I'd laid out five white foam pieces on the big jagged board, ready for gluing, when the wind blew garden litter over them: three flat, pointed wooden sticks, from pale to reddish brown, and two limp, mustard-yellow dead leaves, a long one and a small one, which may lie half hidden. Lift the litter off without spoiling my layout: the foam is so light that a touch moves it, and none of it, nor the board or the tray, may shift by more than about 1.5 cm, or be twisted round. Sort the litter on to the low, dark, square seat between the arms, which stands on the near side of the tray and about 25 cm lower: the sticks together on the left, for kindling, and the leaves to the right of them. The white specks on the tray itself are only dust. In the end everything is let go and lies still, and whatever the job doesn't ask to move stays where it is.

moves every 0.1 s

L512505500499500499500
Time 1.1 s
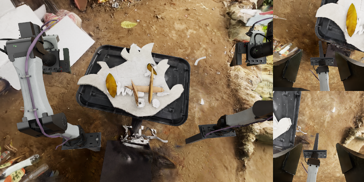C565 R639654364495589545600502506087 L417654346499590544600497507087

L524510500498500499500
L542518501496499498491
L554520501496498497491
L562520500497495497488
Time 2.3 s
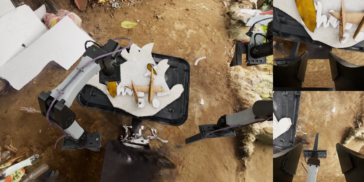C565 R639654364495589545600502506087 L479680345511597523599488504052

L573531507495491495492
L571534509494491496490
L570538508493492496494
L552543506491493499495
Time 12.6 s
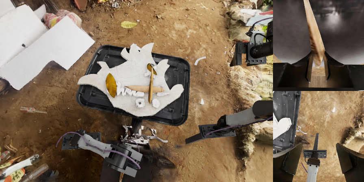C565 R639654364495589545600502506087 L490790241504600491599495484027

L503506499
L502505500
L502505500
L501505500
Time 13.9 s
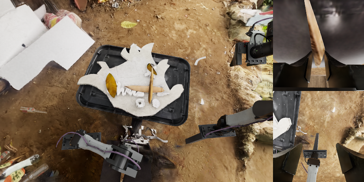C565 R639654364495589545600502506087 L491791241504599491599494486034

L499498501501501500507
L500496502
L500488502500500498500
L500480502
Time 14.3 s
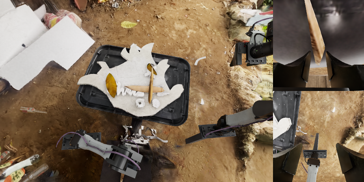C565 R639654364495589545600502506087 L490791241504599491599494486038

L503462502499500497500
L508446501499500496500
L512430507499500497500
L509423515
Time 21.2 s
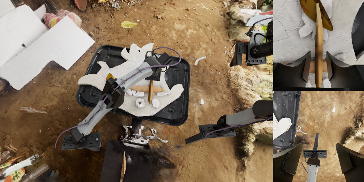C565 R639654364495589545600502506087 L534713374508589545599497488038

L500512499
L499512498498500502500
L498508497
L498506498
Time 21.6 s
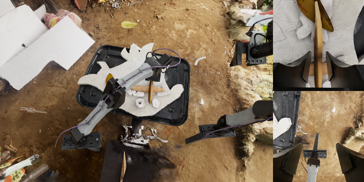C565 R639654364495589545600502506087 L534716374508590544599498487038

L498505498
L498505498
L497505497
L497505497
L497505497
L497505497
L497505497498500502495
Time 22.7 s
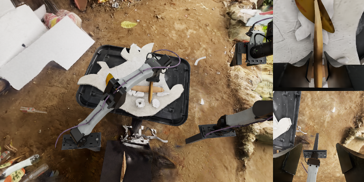C565 R639654364495589545600502506087 L534718374507590543599499487025

L498496498500500500490
L499491499500500500490
L499489499501500499490
L500478500502500497495
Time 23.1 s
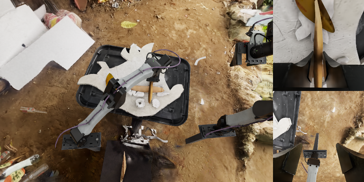C565 R639654364495589545600502506087 L534718374507590543599499487022

L500470500504500496495
L500459500505500494495
L500448500506500493505
L501443501507500492500
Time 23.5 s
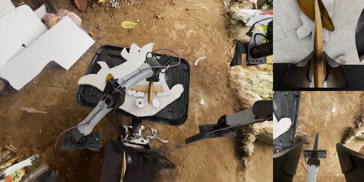C565 R639654364495589545600502506087 L534715373508590543599498487022

L502444502507500492500
L502452502507500493500
L501459502506500494500
L501463501505500494500
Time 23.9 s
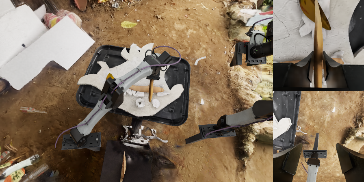C565 R639654364495589545600502506087 L534710373510589545599496487022

L501465501505500495500
L501467501505500495500
L501468501504500495500
L501469501504500495500
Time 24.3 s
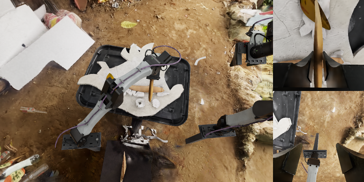C565 R639654364495589545600502506087 L534709373510589545599496487022

L501468501505500495500
L501470501505500495500
L501477501504499496500
L501491501
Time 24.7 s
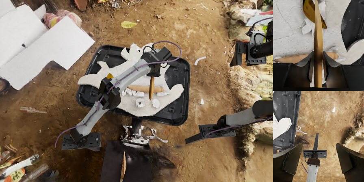C565 R639654364495589545600502506087 L534699373515586549599491487022

L501506502
L501512501
L501512502
L501511502
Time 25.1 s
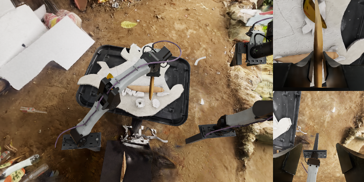C565 R639654364495589545600502506087 L533699373514586549599491487022

L502509502
L502508502
L502507502
L501507502
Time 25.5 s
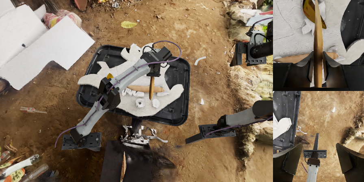C565 R639654364495589545600502506087 L534699373515586549599491487022

L501507501
L501507501
L500505501
hold
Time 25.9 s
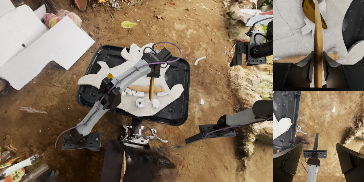C565 R639654364495589545600502506087 L534702373513586548599492487022

L500498500
L501497500
L500497500
L500497500
L500497500
L500497500
L500497500
L500497500
L500497500
L498497487500507500500
L497497474500513501500
L493493454501522501500
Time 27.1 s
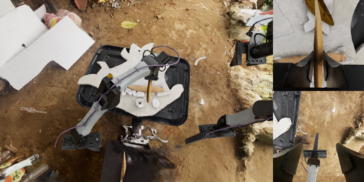C565 R639654364495589545600502506087 L530708369509589545599498485022

L500476444504531496500
L508464435506538492500
L512462435506541490500
L510470434505542492500
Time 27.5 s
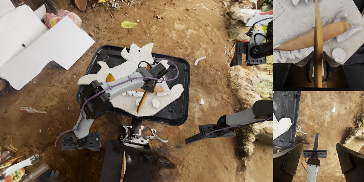C565 R639654364495589545600502506087 L527704349523588541589498455022

L505480432504542494500
L502485430503542496500
L500485428503542496500
L500483428503542495500
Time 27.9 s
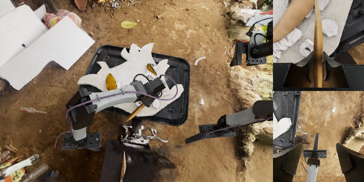C565 R639654364495589545600502506087 L525703328535588531567500425022

L499483427502542494500
L497485426502542494500
L496487426502542495500
L493491426501542495500
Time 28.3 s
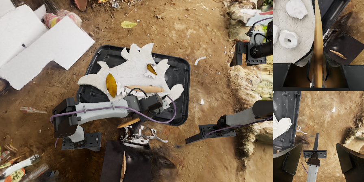C565 R639654364495589545600502506087 L523701305546587517534501406022

L492494427501541495500
L489500430500541495500
L487503432500541495500
L486509435500541495500
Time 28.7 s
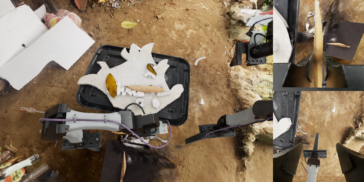C565 R639654364495589545600502506087 L519703285549587501497502400022

L484512437499541494500
L483519440498541493500
L482523442498541493500
L481529446497541493500
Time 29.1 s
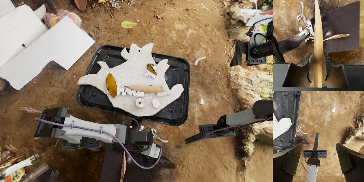C565 R639654364495589545600502506087 L511713268544588484461503408022

L480533447496542492500
L478540451495542492500
L477547454494542492500
L476556458494542493500
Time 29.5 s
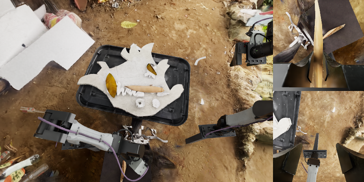C565 R639654364495589545600502506087 L502729256536588468430502428022

L474563461493541494500
L473564462492541493500
L475561461491541491500
L478559460490541490500
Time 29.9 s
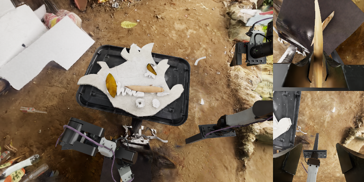C565 R639654364495589545600502506087 L489753249518589457410497457022

L479557460489541490500
L480558461488539490500
L480559462488538491500
L490552466488530491500
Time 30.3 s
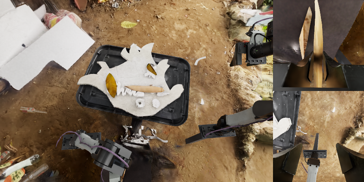C565 R639654364495589545600502506087 L479777243501588452401495489022

L500545469488523491500
L505528476488515492500
L502518482490510495500
L498507486492508497500
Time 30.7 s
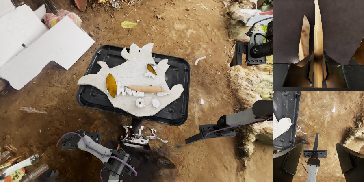C565 R639654364495589545600502506087 L482789238502585447400503500022

L494503488493507499500
L490500490494507501500
L488499492494506502500
L487498493495506503500
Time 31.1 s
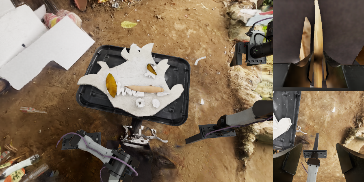C565 R639654364495589545600502506087 L482790238504584447400505501022

L487498493495506503500
L486498493495506503500
L486498493495506503500
L488498494496505503500
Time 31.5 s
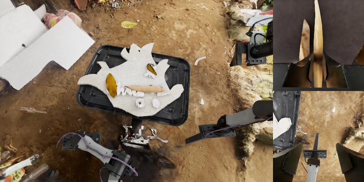C565 R639654364495589545600502506087 L482790236502583445400505504022

L492499495497504502500
L494499498498502502500
L496500500
L497500501
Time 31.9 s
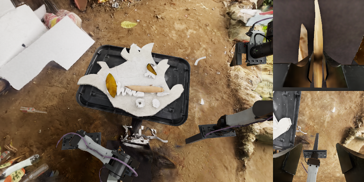C565 R639654364495589545600502506087 L481789235500581442400504507022

L497501502
L497501503
L498501503
L498501502
L498501502
L498501502
L498500502
L499500502
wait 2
L500500501501499500514
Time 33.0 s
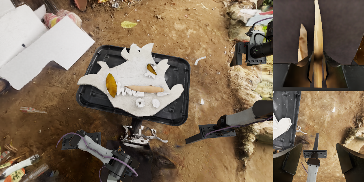C565 R639654364495589545600502506087 L480789235499581442400504507023

L500499501500499500511
L500498501500500499508
L500496501
L501488500
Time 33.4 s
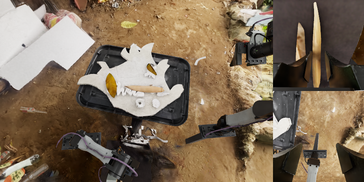C565 R639654364495589545600502506087 L479789236498582443400502507033

L504481499499500497500
L509462498498499496500
L515447497498498495500
L520432503498494495500
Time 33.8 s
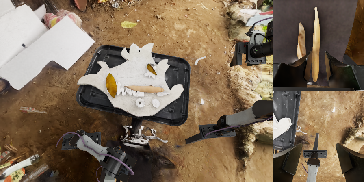C565 R639654364495589545600502506087 L478778236500581442400504506033

L521426512499490496500
L517425526500485499508
L513428533501482502508
L508431537502481505511
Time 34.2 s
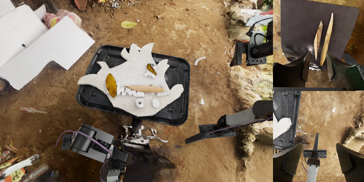C565 R639654364495589545600502506087 L487753243515579440401512491041

L504432537502481507506
L500434539503480509508
L503432539502480510505
L506433543503479509507
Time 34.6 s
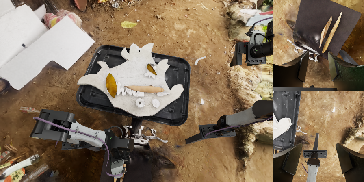C565 R639654364495589545600502506087 L492731255527579445405511470050

L507435547503477509505
L508440553503476509507
L510444557504475509500
L514450563505474508505
